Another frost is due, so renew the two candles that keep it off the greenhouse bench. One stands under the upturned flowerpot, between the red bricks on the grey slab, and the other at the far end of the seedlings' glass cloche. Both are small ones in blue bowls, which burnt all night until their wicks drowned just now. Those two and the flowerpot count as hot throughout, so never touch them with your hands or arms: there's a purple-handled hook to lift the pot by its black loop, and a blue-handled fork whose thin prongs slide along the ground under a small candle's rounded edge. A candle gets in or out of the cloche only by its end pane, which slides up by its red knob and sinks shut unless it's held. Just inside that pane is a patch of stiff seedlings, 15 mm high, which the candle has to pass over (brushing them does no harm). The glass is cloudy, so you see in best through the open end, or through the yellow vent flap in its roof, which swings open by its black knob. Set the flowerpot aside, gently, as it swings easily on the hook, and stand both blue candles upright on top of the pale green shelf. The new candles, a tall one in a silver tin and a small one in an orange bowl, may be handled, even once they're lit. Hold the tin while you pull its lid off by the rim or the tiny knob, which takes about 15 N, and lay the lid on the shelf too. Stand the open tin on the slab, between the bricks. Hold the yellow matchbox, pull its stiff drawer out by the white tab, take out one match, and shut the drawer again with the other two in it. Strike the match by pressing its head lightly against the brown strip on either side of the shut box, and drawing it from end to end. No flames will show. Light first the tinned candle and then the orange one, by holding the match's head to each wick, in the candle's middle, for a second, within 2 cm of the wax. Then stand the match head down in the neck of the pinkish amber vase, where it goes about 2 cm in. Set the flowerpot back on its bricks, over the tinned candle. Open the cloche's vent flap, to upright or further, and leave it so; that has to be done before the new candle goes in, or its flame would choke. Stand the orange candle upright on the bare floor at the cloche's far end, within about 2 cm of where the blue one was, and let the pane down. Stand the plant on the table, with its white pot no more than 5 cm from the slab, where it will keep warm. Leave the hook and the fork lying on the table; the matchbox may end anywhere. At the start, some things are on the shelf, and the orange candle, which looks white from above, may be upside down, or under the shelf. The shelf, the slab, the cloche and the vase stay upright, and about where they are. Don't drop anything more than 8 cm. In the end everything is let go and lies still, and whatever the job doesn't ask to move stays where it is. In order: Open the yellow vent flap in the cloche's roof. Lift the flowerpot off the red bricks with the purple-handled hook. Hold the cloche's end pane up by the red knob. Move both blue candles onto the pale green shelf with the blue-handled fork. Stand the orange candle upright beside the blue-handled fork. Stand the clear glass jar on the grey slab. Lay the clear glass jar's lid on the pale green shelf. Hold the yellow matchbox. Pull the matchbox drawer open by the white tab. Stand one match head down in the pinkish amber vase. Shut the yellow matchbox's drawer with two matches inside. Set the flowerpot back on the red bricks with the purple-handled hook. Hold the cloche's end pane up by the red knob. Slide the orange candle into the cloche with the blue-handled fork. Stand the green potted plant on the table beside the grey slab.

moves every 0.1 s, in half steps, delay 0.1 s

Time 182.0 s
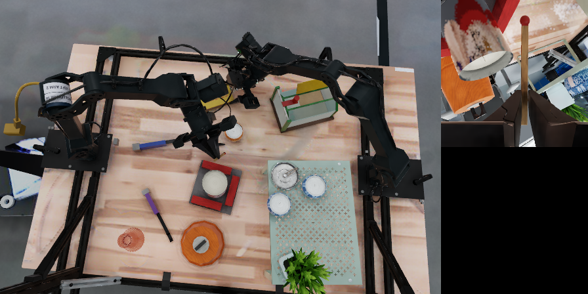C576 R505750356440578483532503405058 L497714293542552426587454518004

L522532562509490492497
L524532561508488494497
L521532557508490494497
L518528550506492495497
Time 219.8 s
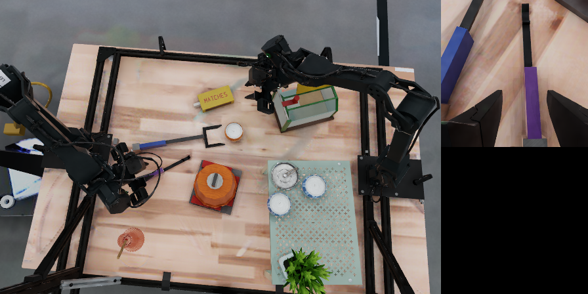C576 R520731350437577505495502400037 L444741289554580526544500410036

R520484489500518500500 L501494523501508502500
R521484488497518500500 L501494523501508502500
R518486490500514500500 L501496520501506502500
R518488490500516500500 L502496519501508502500
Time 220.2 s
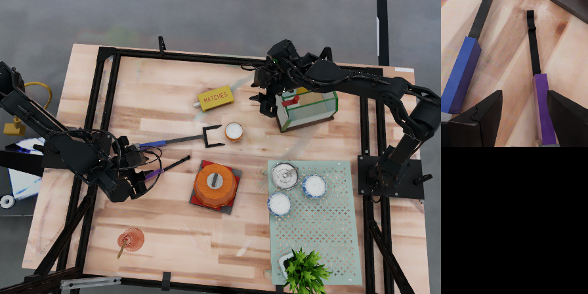C576 R523727348438578513482502402037 L445740294554581523537501407036

R522488489500518500500 L502496522500506503500
R522484489498518501500 L502496522500506503500
R522482489498518501500 L502496522501508502500
R518488490497514500500 L501498517501506502500
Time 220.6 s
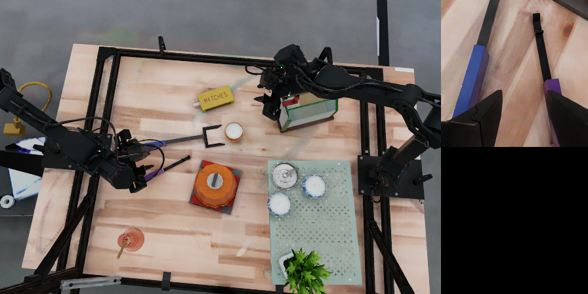C576 R527724346439577519472502404037 L445740297554582520534500406036

R519488492500516500500 L501498517501506502500
R524490491500518500500 L501498520500506503500
R524488488500518500500 L502498524500508503500
R524486491498518501500 L502498524503508503500
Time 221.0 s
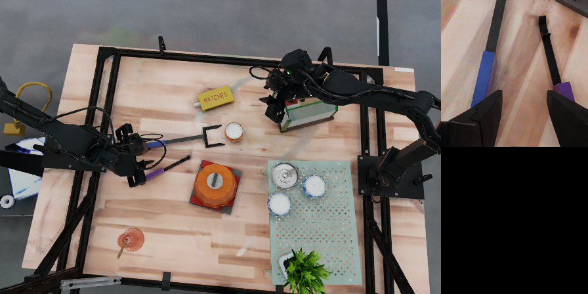C576 R531722345442577526462502408037 L445740301554582517529500404036

R518490493498512501500 L503498516
R518492493499514498500 L501500514501504502500
R522490492499518498500 L501502520500506503500
R526488491500522500500 L502500524500508503500
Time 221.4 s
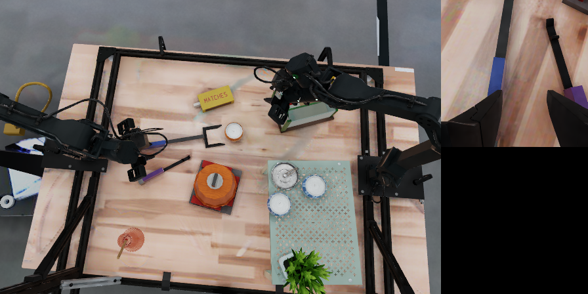C576 R535719343445577531452502412037 L446740304554583515526501403036

R526490491498522501500 L502500524500510503500
R525490490498520501500 L502502524501508502500
R528492490500522500500 L501504523501508502500
R528492490500522500500 L501506523501508504500
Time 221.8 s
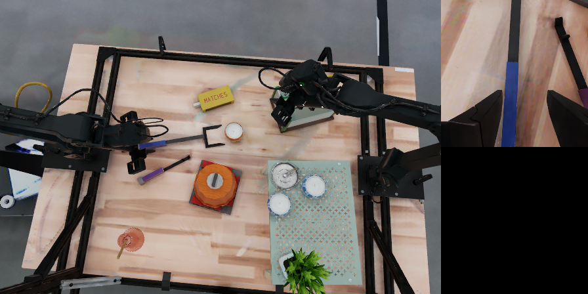C576 R540716342450577539440501420037 L446740309553584511520501402036

R525494492499520498500 L501504520500506503500
R526498491497520500500 L500500510
R528498493498522501500
R529498491498522501500
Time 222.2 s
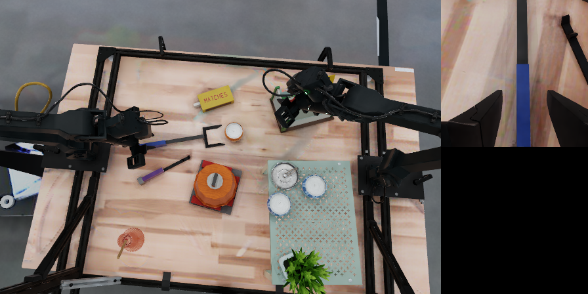C576 R546715340457577547427501432037 L446741312553585509516501401036

R525498492500518500500
R525502492500518500500
R528506493500520500500
R531508493498522501500
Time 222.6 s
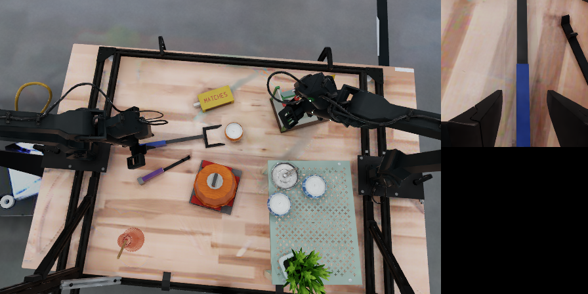C576 R550715339462577552420501440037 L446741312553585509516501401036

R526506491498520501500
R522510495500516500500
R520516502499514498500
R518520503499514498500
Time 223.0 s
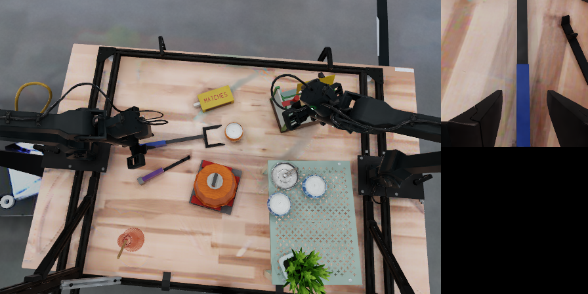C576 R556716338470577557412500452037 L446741312553585509516501401036

R514516501500514500500
R510512500500508500500
R504512505
R499514508
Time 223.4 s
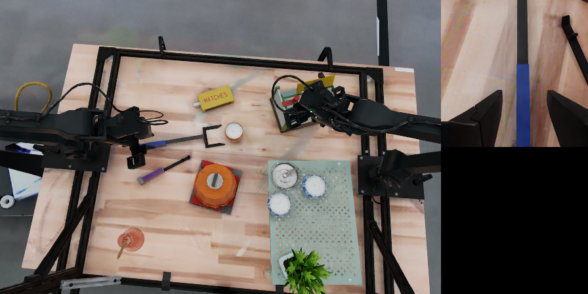C576 R558719338473577558409500458037 L446741312553585509516501401036

R496512508
R496512508
R496510508
R497510505
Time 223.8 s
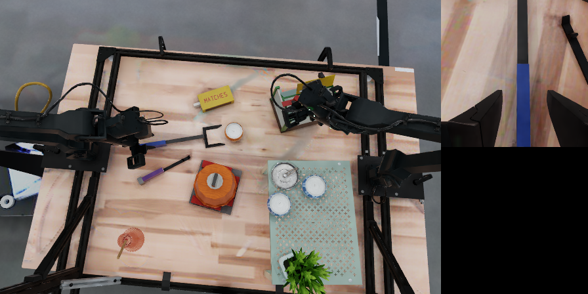C576 R557721340473577558409500458037 L446741312552585509516501401036

R497510505
R498510504
R498508504
R498508504
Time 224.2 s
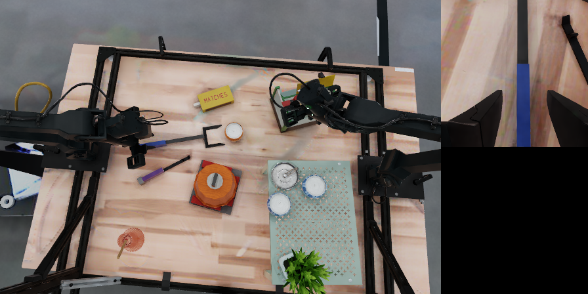C576 R557723341473577558409500458037 L446741312552585509516501401036

R497508505
R498508507
R498508507
R498508504
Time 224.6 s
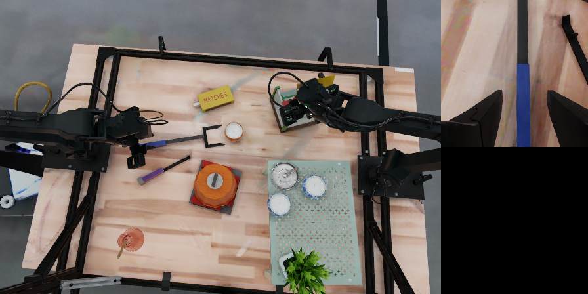C576 R556724342473577558409500458037 L446741312552585509516501401036

R498508504
R498510504
R500508503
hold
